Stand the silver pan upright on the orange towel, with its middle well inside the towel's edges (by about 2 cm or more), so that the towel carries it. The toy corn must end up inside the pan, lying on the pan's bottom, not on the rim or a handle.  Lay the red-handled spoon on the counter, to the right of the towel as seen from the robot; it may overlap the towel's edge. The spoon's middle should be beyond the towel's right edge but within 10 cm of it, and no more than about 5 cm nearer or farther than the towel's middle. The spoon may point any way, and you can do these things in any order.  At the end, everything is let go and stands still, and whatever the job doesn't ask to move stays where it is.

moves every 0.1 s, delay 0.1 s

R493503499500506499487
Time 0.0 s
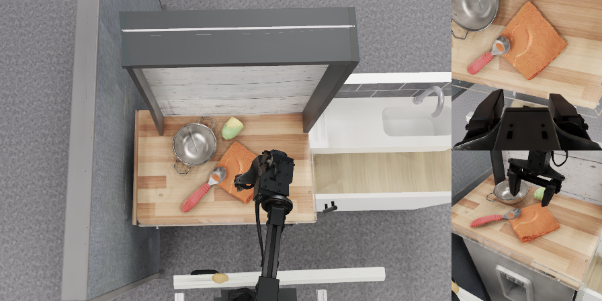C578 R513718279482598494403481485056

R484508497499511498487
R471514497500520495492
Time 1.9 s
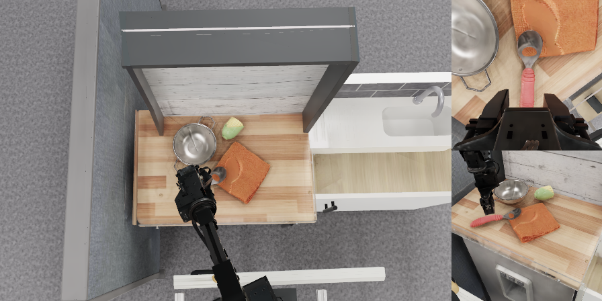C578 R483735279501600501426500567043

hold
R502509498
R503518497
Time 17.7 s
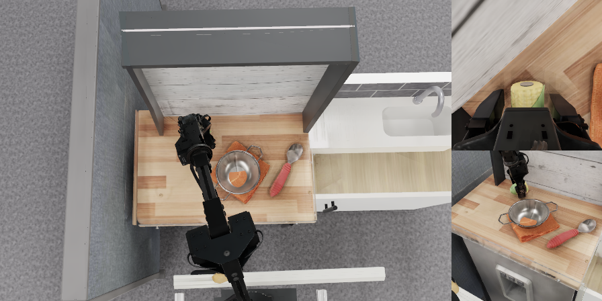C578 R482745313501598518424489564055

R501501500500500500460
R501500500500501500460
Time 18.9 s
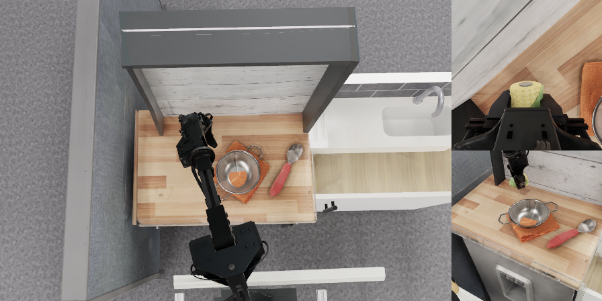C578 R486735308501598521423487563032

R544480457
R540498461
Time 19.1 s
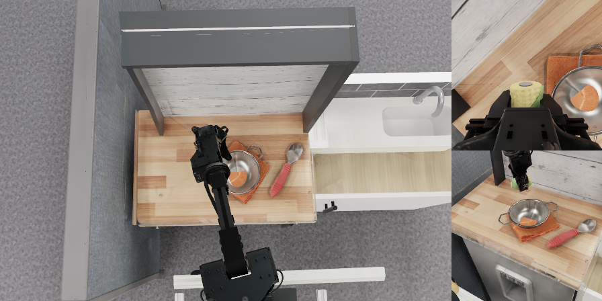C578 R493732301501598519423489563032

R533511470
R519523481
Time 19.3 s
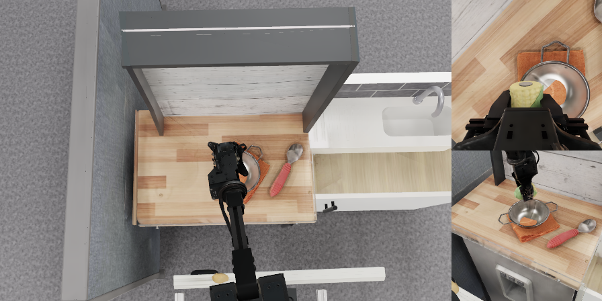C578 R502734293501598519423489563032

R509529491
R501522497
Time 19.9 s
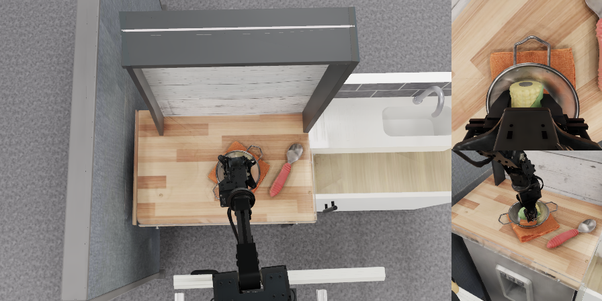C578 R504742291501598520424488564032

R500501499
hold
hold
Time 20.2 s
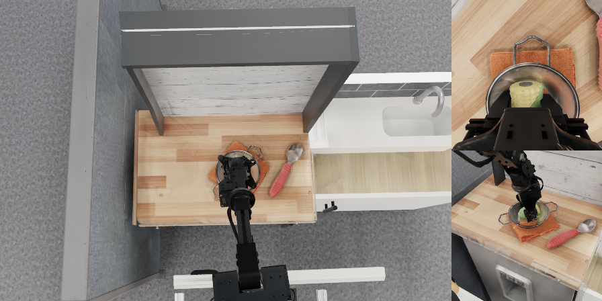C578 R504742291501598520424488564032

hold
R500500499499500500514
R500500499500500500514
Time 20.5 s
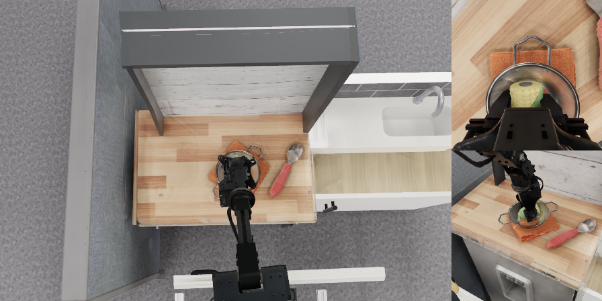C578 R504742291501598520424488564033

R500489499500500500512
R500479498
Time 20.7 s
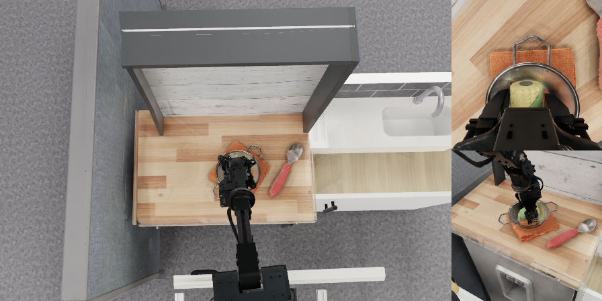C578 R504742291501598520424488564045

R500469499
R500463499
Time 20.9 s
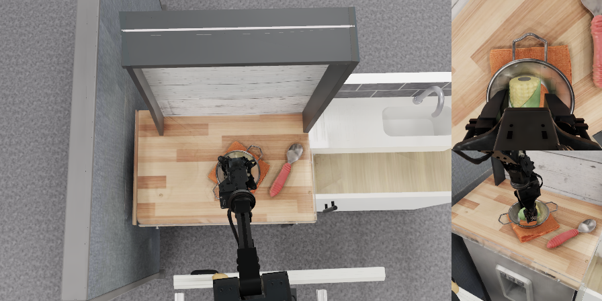C578 R504738289501598517424490564045

R506471494497500500500
R513480489492500500500
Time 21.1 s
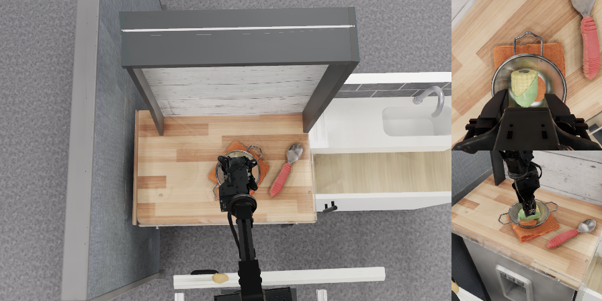C578 R504732288501599516423491563045

R523487478489502499500
R529488472490502499500
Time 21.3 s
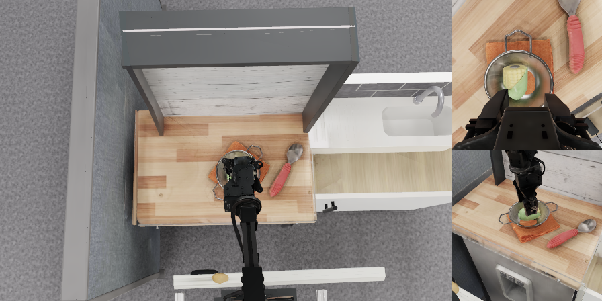C578 R508729284502600508424496564045

R523489477494502500500
R516490484498502500500
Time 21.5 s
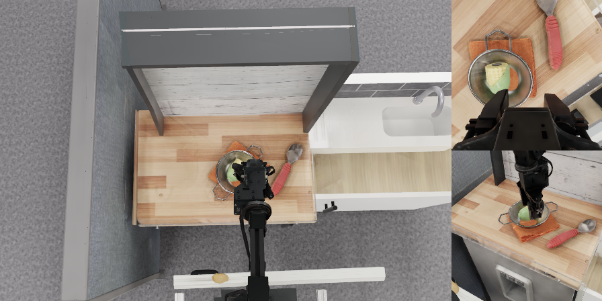C578 R514727280502600503424500565045

R507494492
R502496496
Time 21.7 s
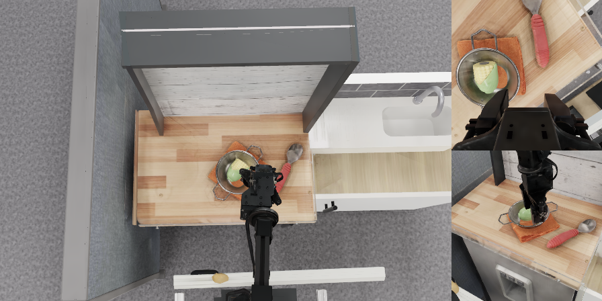C578 R515726278502600504424499565045

R500498498
R500498499
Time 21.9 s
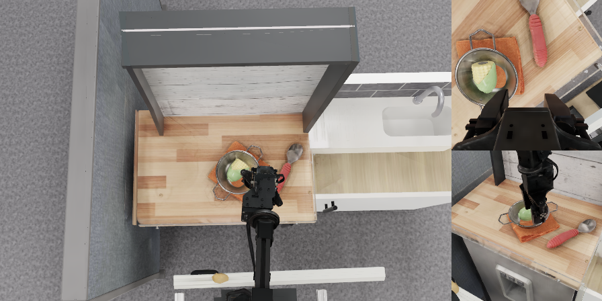C578 R515726278502600504424499566045

R500499498
R500499498
hold
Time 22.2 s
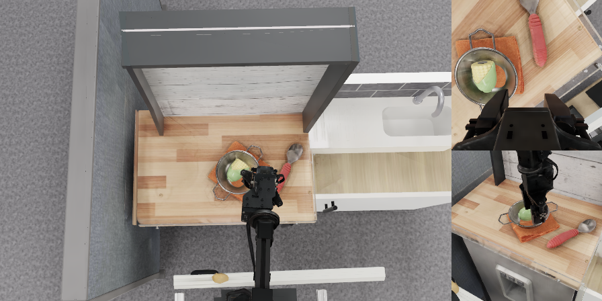C578 R515726278502600503424500566045

hold
hold
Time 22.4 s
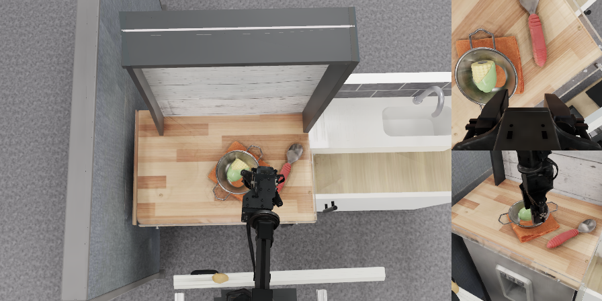C578 R515726278502600503424500566045

hold
hold
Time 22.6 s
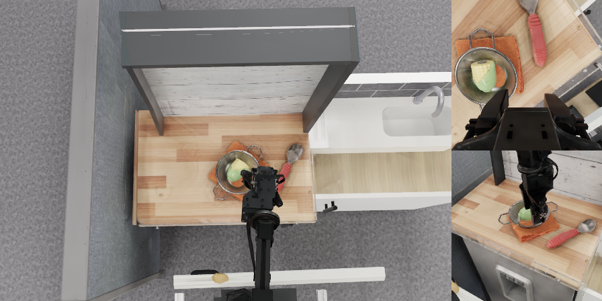C578 R515726278502600503425500566045

hold
hold
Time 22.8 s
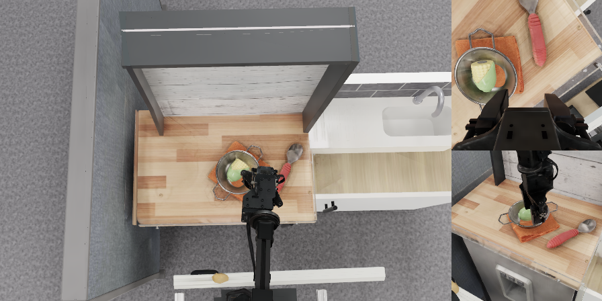C578 R515726278502600503425500566045

hold
hold
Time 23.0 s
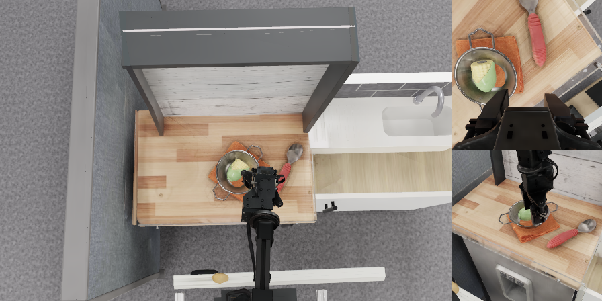C578 R515726278502600503425500566045

hold
hold
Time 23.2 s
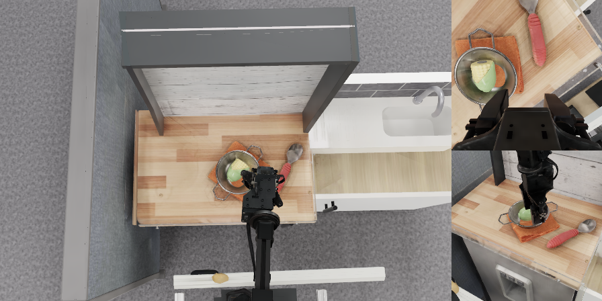C578 R515726278502600503425500566045

hold
hold
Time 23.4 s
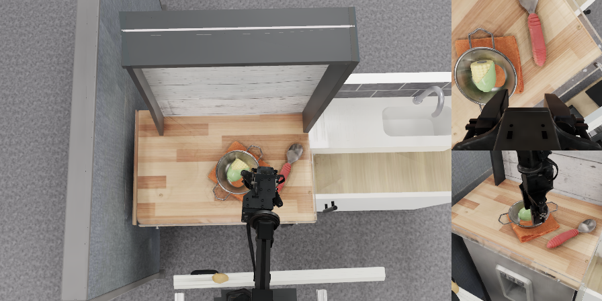C578 R515726278502600503425500566045

hold
hold
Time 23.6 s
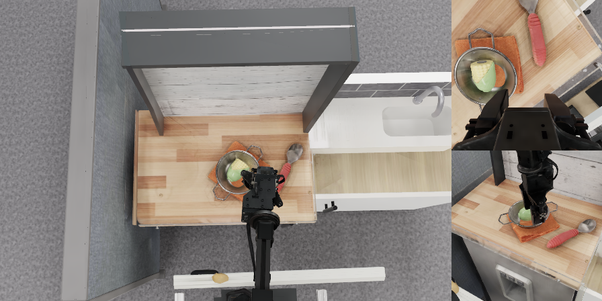C578 R515726278502600503425500566045

done
